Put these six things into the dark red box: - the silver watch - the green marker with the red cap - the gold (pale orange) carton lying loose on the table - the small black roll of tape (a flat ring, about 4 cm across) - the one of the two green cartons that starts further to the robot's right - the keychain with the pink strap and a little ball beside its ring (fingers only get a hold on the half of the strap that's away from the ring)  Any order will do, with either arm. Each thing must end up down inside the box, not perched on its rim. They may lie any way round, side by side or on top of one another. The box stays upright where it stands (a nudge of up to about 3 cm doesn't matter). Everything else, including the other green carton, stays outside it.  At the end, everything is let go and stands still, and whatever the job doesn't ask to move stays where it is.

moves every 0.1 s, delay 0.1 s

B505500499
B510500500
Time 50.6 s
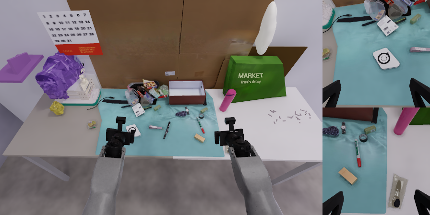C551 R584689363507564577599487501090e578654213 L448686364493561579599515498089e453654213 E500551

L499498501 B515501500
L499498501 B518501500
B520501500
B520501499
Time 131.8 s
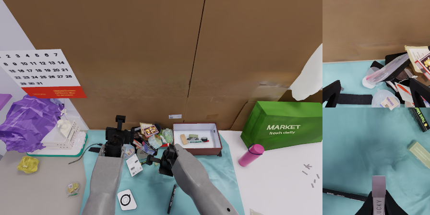C551 R502718317476597496516508598014e564654225 L448683360492561579599515498089e453655208 E500551

R515493526502502500490
R517493528501502501490
R520493531501502501490
R515493524
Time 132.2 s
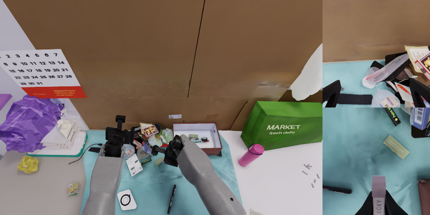C551 R507714328474597498518506598014e566653231 L448683360492561579599515498089e453655208 E500551

R516492526502502501490
R517492528501502501490
R519492531501502501490
R514493524
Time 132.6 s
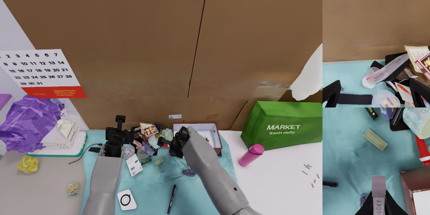C551 R514712338473596500521506598014e567651237 L448683360492561579599515498089e453655208 E500551

R516492526502502501490
R517492528501502501490
R519493531501503501490
R515493525
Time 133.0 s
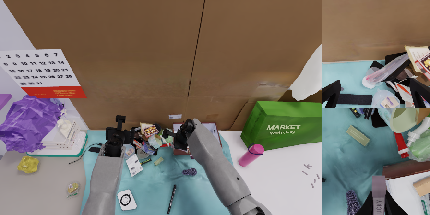C551 R520709347472596502523505597014e568649244 L448683360492561579599515498089e453655208 E500551

R516495526502502501490
R518499529
R521501533501502501490
R514497525502502500490
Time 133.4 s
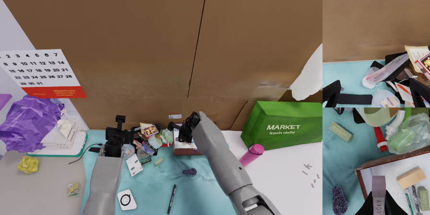C551 R526708357470595503525505597014e569646251 L448683360492561579599515498089e453655208 E500551

R513504525503502500490
R514516525502502501490
R514525524500503502490
R508514515
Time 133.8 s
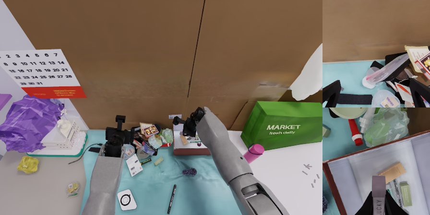C551 R533712367470595507528502596014e569643259 L448683360492561579599515498089e453655208 E500551

R503517510501502501490
R500526508502502501490
R499537503501502502490e495495511
R499536500e497495510
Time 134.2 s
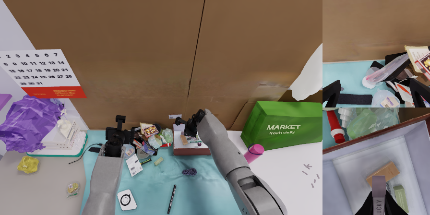C551 R535721372468594510531500595014e566640263 L447683360492561579599515498089e453655208 E500551

R503533500500502500490
R502522503
R498513504
R496504505501500501516
